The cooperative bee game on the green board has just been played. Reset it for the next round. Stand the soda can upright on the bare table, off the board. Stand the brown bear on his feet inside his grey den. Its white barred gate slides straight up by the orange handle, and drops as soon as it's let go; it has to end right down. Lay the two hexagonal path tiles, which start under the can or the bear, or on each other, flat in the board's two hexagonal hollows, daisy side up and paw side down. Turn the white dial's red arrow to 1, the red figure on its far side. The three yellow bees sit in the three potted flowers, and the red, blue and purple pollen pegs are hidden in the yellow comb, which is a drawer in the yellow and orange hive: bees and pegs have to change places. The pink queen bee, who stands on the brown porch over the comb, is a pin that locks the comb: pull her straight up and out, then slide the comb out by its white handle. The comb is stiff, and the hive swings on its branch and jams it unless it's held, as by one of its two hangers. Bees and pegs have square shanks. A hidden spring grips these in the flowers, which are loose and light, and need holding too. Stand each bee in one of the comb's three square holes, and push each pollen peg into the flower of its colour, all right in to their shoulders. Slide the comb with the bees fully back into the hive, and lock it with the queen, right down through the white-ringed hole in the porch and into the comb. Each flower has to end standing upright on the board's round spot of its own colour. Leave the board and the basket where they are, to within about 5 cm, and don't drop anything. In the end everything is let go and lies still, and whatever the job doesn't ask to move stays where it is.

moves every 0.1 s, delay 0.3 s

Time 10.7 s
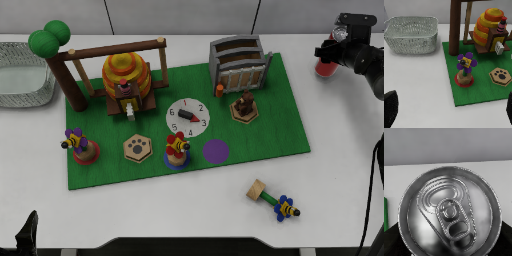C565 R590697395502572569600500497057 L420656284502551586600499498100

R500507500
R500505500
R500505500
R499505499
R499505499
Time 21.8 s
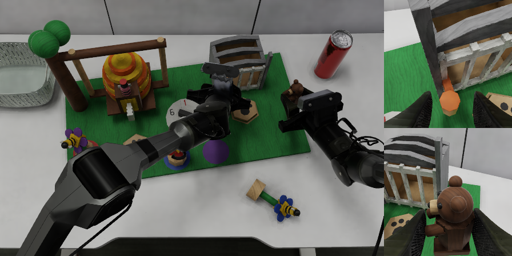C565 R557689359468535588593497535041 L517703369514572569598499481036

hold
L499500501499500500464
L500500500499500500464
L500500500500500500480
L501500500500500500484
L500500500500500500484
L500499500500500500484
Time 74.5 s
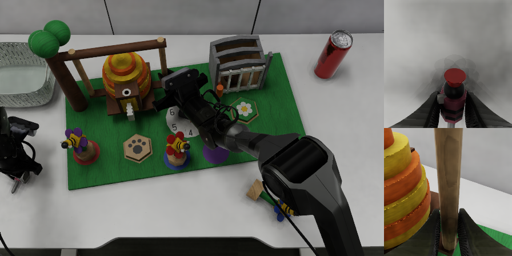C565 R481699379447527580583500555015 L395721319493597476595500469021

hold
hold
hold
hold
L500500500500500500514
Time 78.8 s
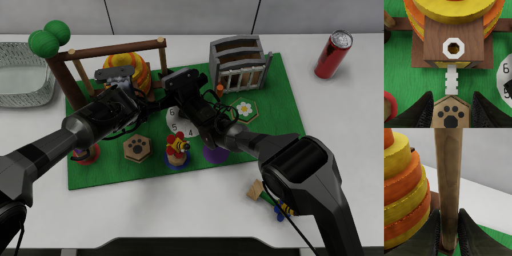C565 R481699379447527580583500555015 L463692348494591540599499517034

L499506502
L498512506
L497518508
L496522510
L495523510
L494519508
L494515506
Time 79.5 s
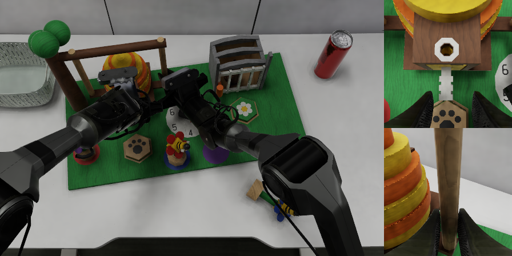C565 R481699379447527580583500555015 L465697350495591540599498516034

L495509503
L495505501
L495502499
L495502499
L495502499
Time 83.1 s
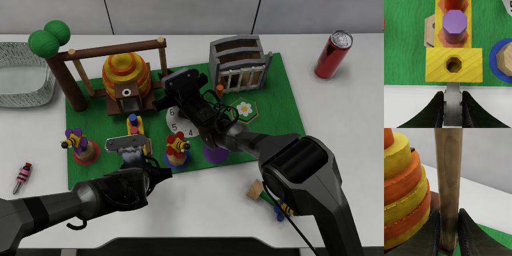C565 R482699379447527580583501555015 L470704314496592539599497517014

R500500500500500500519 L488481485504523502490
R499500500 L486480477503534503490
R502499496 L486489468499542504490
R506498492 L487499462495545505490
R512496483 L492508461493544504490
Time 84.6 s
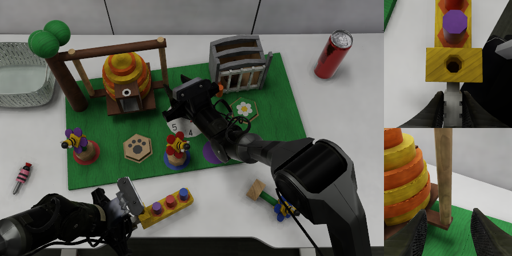C565 R488696371447526581584500555040 L468705288535593508539493408014

R500501498 L523512518505522497490
L514507510502512498490
L508503505501506499490
L505499503
L504499502
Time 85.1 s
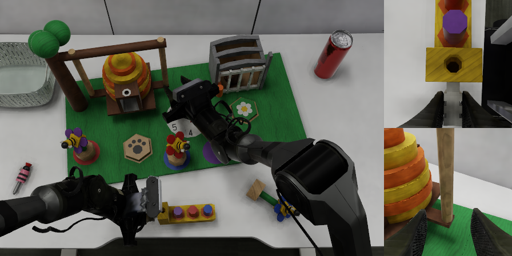C565 R488696370447527581584501555040 L477711294539592500502499400014

L503499502
L503499501
L503499501
L502499501
hold
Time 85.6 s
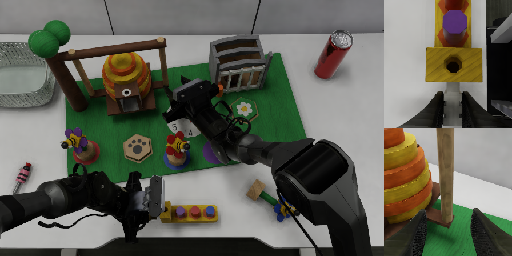C565 R488696370447527581584501555040 L477711295540592500501500400014

hold
hold
L500503499
L500505499
L500511499
L499516499500499501490
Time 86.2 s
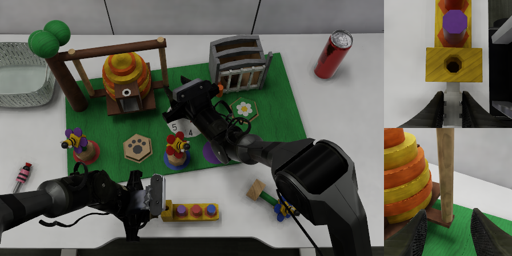C565 R488696370447527581584501555040 L478711295540592500501500400014

L498516499
L496514498
L496508496
L496505495
L496503496
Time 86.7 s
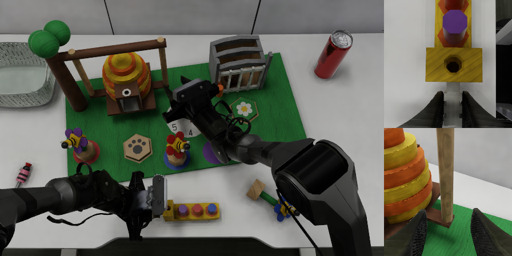C565 R488696370447527581584501555040 L478716297540592501503500400014

L497503496
L496503496
L496503496
L497502496
L499501498
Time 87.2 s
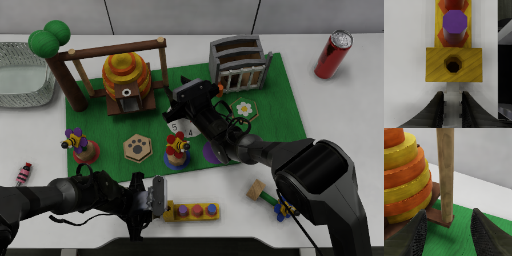C565 R488696370447527581584501555040 L478716296540592501503500400014

hold
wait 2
R505491501 L500500499500501501517
R510482503499502500500 L500500499500501501517
R521462505498504500500 L499495500500501500512
R532449507496506500500 L498490500
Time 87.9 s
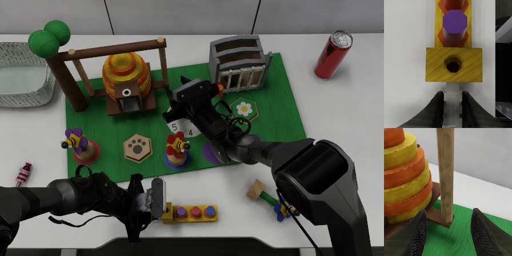C565 R488695370447526581584501555040 L477717295539592501503499400017

R547445508494508499500 L495479500
R556448508493509498500 L492470500
R565468510492511497500 L491466506503499502500
R570486512491512496500 L492466513508498505500
R558503510491510496500 L503466529518494505500
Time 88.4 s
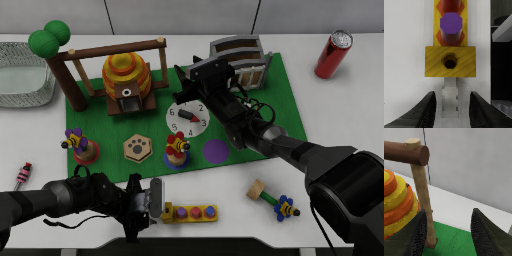C565 R500672373452527584587503549040 L476712295539592500502500400029

R544512507493508496500 L514466540526491504500
R524512503495504497500 L538464540529492492500
R510509500497501498500 L554463537528494482500
R504506499 L547470523520498482500
R502505499 L557480501507504477500
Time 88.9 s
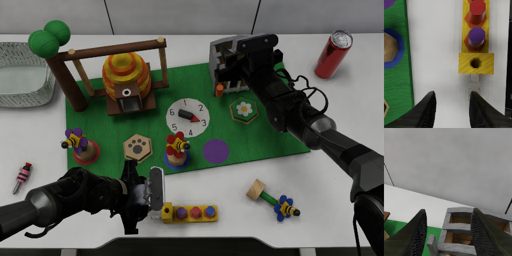C565 R522668377465535587593504536040 L478700304533591524508523403029

R502505499 L557488491502506477500
R502505499 L553491485496510478500
R502504500 L546500480487511481500
R502503500 L534505478484511487500
L538517466474515488500
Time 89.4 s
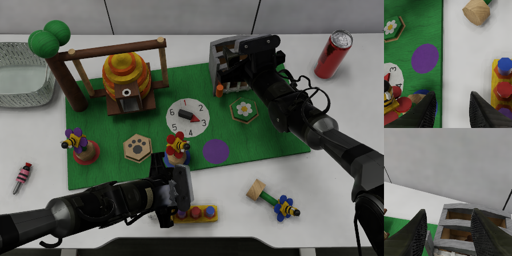C565 R522669376465536586593504536040 L499694306557574536515534407029

L527522469473513493500
L517522477476510497500
L507512488485505499500
L504504495492502500500
L502499499
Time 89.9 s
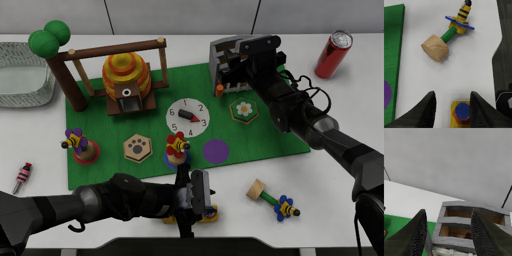C565 R523669376465537586593503536040 L510700296569572506503505400029

L502498501
L502498501
L502498501
hold
hold
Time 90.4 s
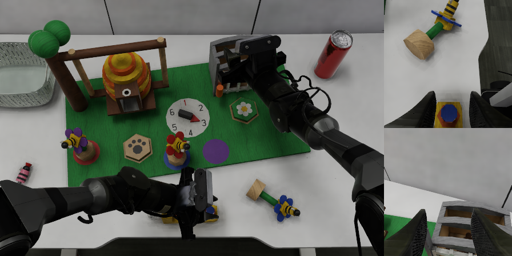C565 R523669376465537586593503536040 L511702295569573500501499400029

hold
hold
hold
L500503500
L500506500
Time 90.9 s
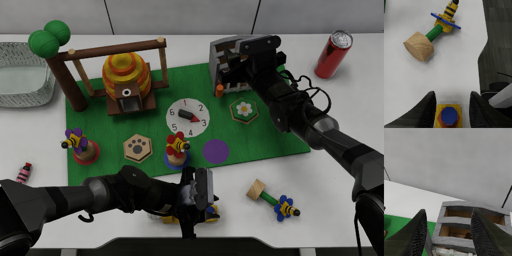C565 R523669376465537586593503536040 L511701295569572499501498400029

L500513501
L500517502
L500521502501499500500
L499523501
L497519500
L497514499
L497508498
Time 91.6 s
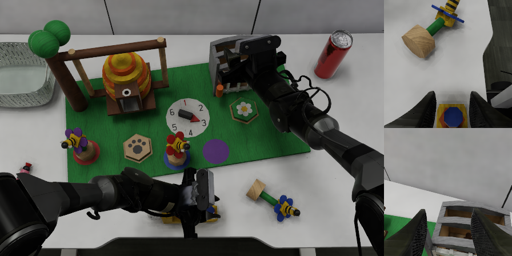C565 R523669376465537586593503536040 L512708297569572500501499400029

L497505498
L497503497
L497503497
L497503497
L497503497
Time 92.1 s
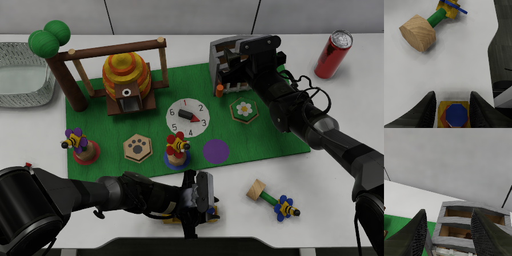C565 R523669376465537586593503536040 L512711297569572500501499400029

L497502498
L499501499
L500500499500500500470
L500500500501500500470
L500500500501500500483
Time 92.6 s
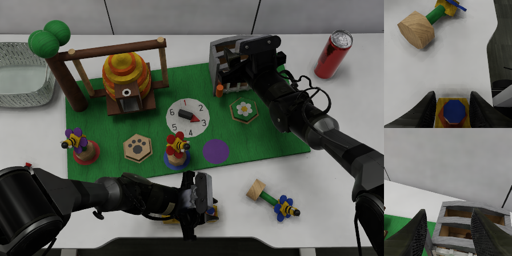C565 R523669376465537586593503536040 L511712296569572500502499400029

L500500500500500500483
L499500500500500500483
L500497500
L500495500
L500489500
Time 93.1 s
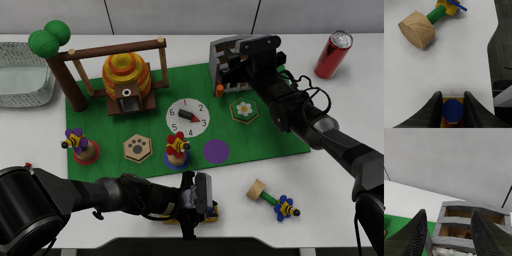C565 R523669376465537586593503536040 L511712296569572501502499400017

L500483500
L500477501
L500473503
L498473512509495502490
L497473521515492504490
L483481533522485512490
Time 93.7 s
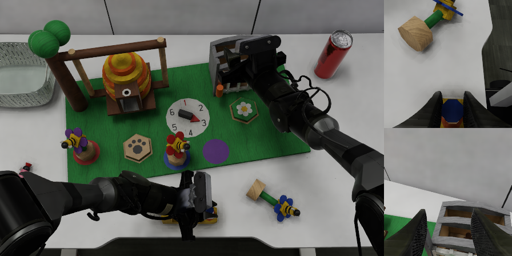C565 R523669376465537586593503536040 L510707295569573499501497400017

L469487540525479519490
L461493539520478520490
L457501525511482521490
L444507517505483526490
L430514504497485533490
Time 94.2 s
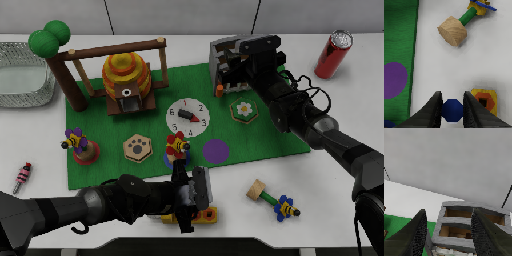C565 R523669376465537586593503536040 L503701307553579531518525405017

L419517497491484537490
L418518488484490537490
L421516482479494534490
L428514477474502530490
L433514473470507526490
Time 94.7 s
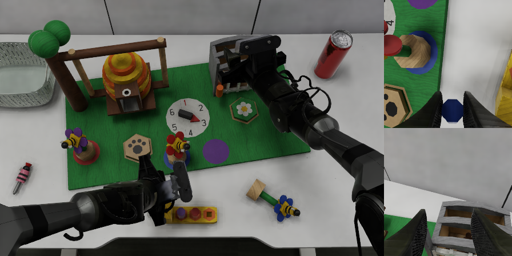C565 R523669376465537586593503536040 L476707309506594534524532408017

L449511476473509518490
L463507481478509512490
L480503489487505506490
L491500494494503503490
L496499497497501502490
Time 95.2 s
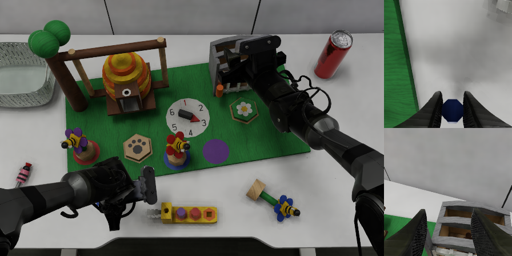C565 R523669376465537586593503536040 L451713301476597502511505401017

L497499498
L497499498
L498499498
L499499499
hold
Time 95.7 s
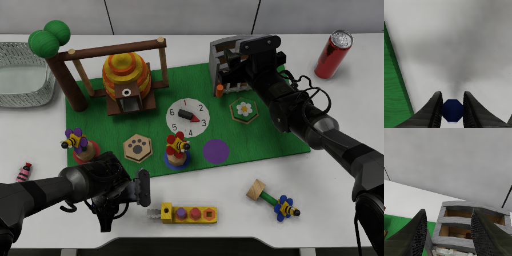C565 R523669376465537586593503536040 L449713300474597498509500400017

hold
hold
hold
hold
L500502500
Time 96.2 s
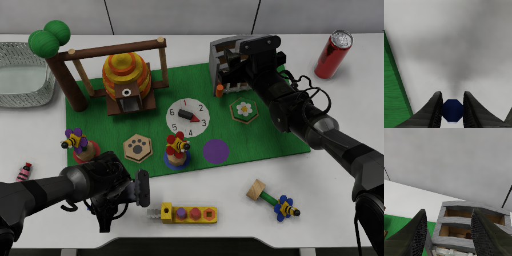C565 R523669376465537586593503536040 L449713300473596497509499400017

L500505500
L500510500500500501490
L500514500501500502490
L500514501
L501512500
L500507500
L499504499
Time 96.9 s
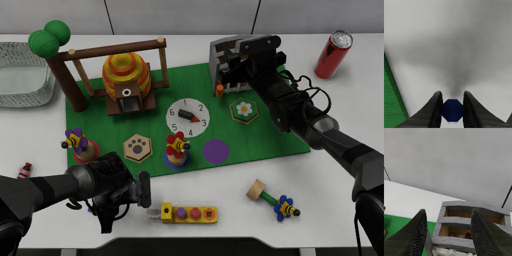C565 R523669376465537586593503536040 L449717300471596496510498401017

L499503499
L499502499
L499502499
L498502499
hold
hold
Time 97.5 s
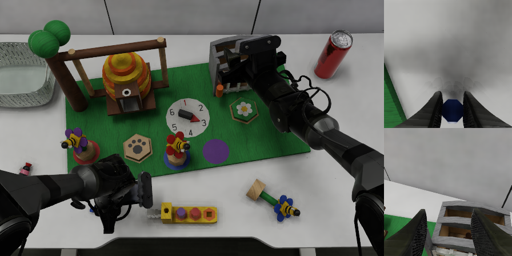C565 R523669376465537586593503536040 L449718300471596496510499400017

hold
hold
hold
R495498491501499500500 L500500500500500500514
R490495482501497500500 L500500500500500500514
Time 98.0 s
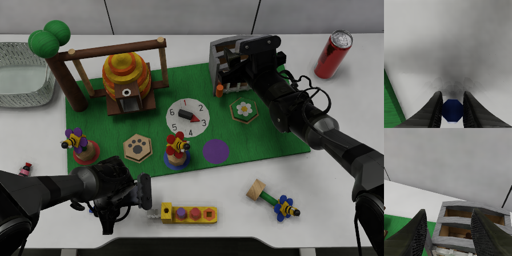C565 R523669376465537586593503536040 L449718300471596497509500400017

R481490462503493500500 L500496500500500500510
R471484445506490501500 L501491500
R464485433508487501500 L500481500
R461487428509485501500 L500471501501499500500
R460491427510484501500 L496461507505493496500
R459495427510483501500 L492455511508487493500
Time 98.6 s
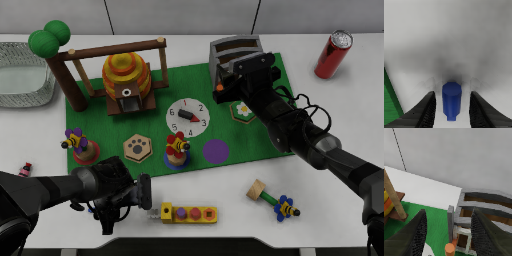C565 R515668359457536583589502546040 L448717299470595497509500400029

R456499430510482500500 L484449518514478488500
R454502433510481500500 L478446524518470484500
R447505440510481500500 L475445527522465481500
R442508446510481501500 L473445527523464480500
R435515459507483501500 L473444528523463480500
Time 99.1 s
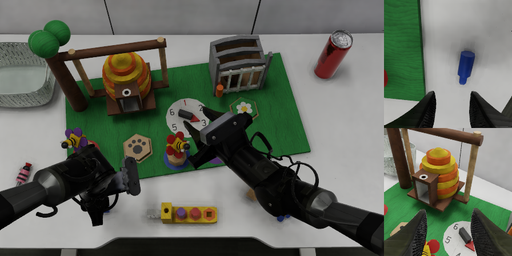C565 R496669329436529571573495568040 L443699305481598507529512405029

R430520470505485502500 L473442530524463480500
R426524487502489503500 L474440531525463479500
R425528498500491504500 L473438532527464479500
R430536513497494505500 L474439532526465480500
R436541523495496505500 L474440531526466481500
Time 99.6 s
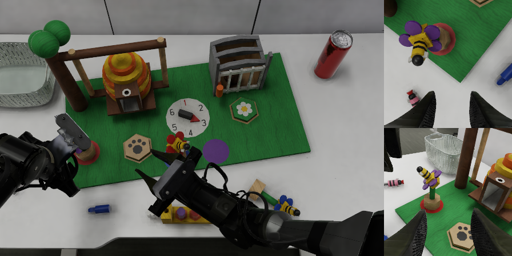C565 R469679313421526556555489583040 L431678316496595532576524440029

R448543533494499505500 L480452524521474484500
R458544540494501504500 L486462518517480487500
R473536536495501503500 L493475511511489492500
R483528528495501502500 L498483507507494495500
R490514515 L500487505505498498500
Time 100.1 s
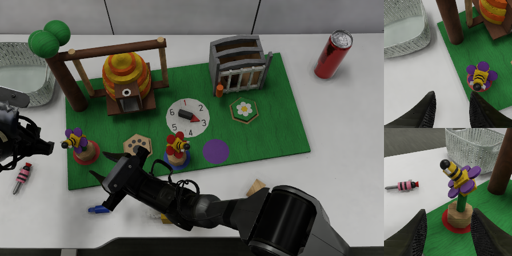C565 R444698323417526550551497586040 L421660326497583556597515483029

R493503506 L500488505504499498500
R495497502 L500488504504499498500
R496496501 L500489504504499499500
R497497500 L501492503503500499500
R497497500 L500494502
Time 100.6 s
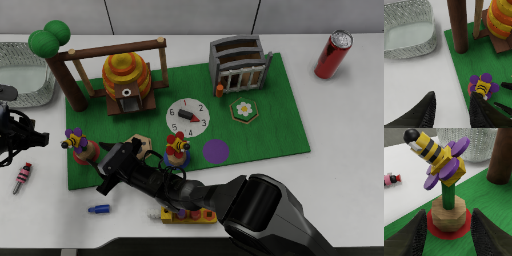C565 R441706330418528550552502585040 L420658327497581559599512488029

R497498500 L500496501
R498498500
hold
hold
hold
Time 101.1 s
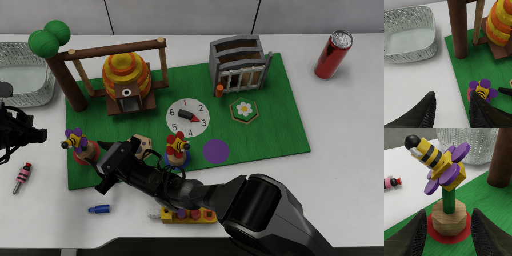C565 R441705330417527550552502585040 L420656327498579561599511489029

R497501502
R495502503
R489504507
R484505509
R481506511501501499500
R481507511
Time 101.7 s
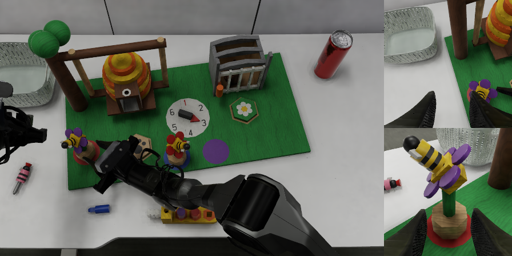C565 R439706331417526550552502585040 L420656327498579561599511489029

R486506510
R490505507
R495502504
R498501502
hold
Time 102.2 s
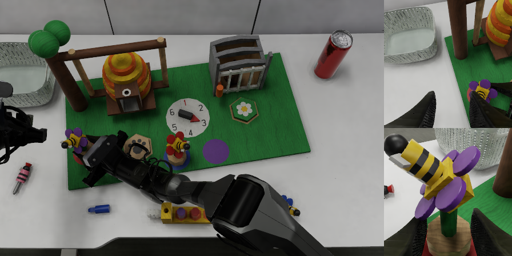C565 R432709336418527550552501585040 L420656327498579561599511489029

hold
hold
hold
hold
hold
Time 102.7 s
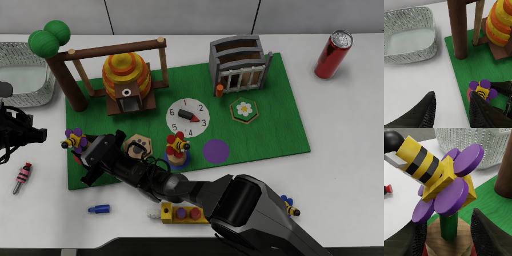C565 R431709336418527550552501585040 L420656327498579561599511489029

R500499499500500500460
R499499499500499500460
R499499499500499500476
R500500500499500500486
R500500500500500500486
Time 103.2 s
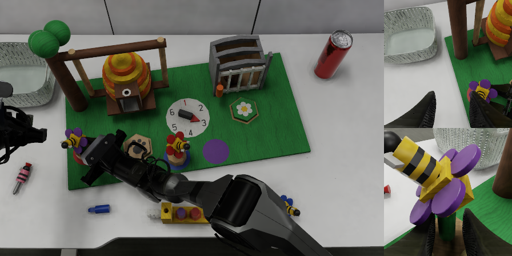C565 R432709336418527551553500585015 L420656327498579561599511489029

R500499500500500500486
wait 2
R500497500
R500494500
R501484501
R503474502
R512458507502500502490
R520445512504500504490
R533437518506500505490 L508502502501504503500
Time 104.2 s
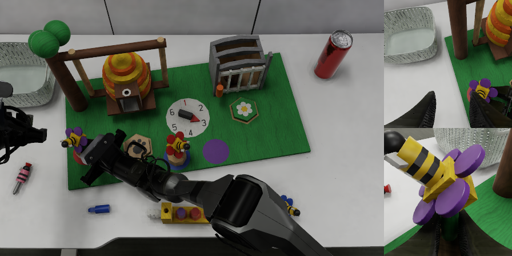C565 R432708336418529550553501585015 L420656327498579561599511489029

R542434523506501505490 L515504504502509506500
R550436523507501505490 L532508508504519512500
R554437522508500506490 L544513511505527517500
R558445521508498506490 L555515513507533521500
R561451521509497506490 L560517515508536523500
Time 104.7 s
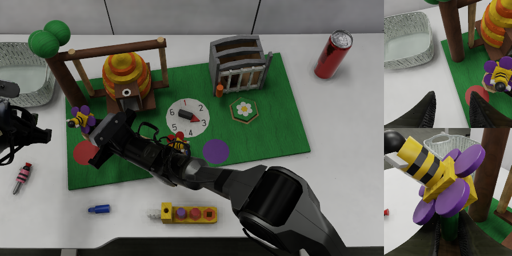C565 R444684342418523552553497585015 L425655329500577563596517480029

R563471521507495504490 L563517516509538524500
R564488521505492502490 L565517516509538525500
R559516517501490500490 L566518515509539526500
R554535512497488498490 L566518514508540526500
R546548504494488498490 L567516514509540525500
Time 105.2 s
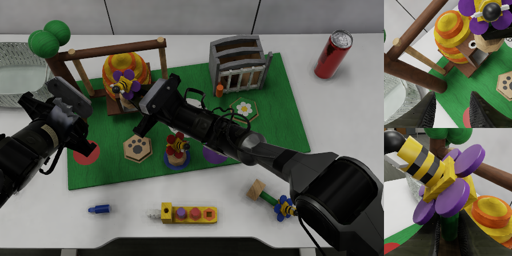C565 R470669353416516552551491586015 L450660334512570570566547441029

R540556498491488498490 L567515514509540525500
R529547493492490500490 L565515513509539524500
R520534491494492501490 L563515513509538523500
R509516492496495502490 L550512509507530518500
R503504493498497503490 L538511505505522513500
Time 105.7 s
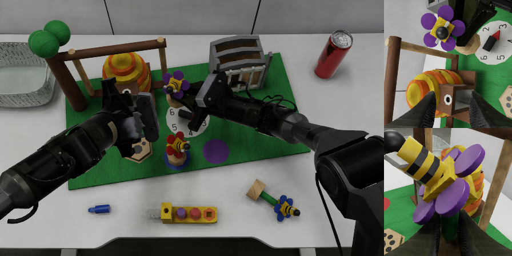C565 R491688357411523539539495592015 L477666340527569567507568427029

R500498495499498503490 L521508501502512507500
R500498495499499503490 L511506499500506503500
R500498495499499503490 L506505498
R500498495 L504505498
R500498497 L503505499
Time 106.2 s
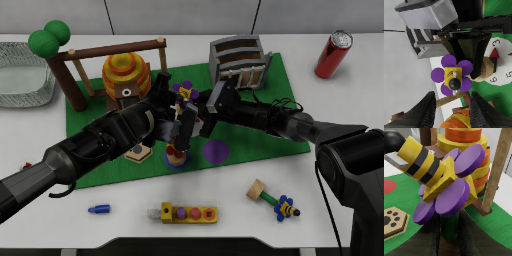C565 R493692356410524536536497593015 L490668343535569563475572435029

L503505499
L503504499
L502503499
L502501499
hold
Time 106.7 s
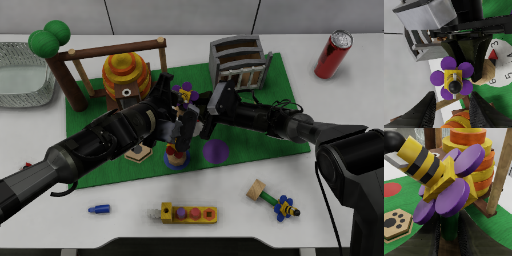C565 R493692354409522534534499594015 L491669342535570562473571435029

hold
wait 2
L500502502
L501505504
L502509509
L503512514501499500500
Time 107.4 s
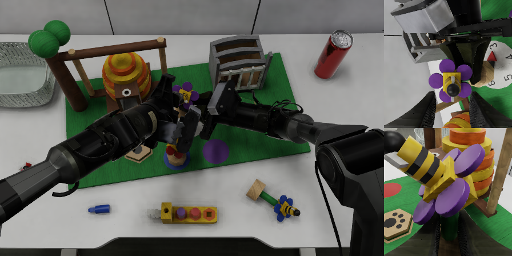C565 R493692354409522534535499594015 L492670342536570562473571435029

L503513516
L502514518502499499500
L500511515
L500508512
L499503507
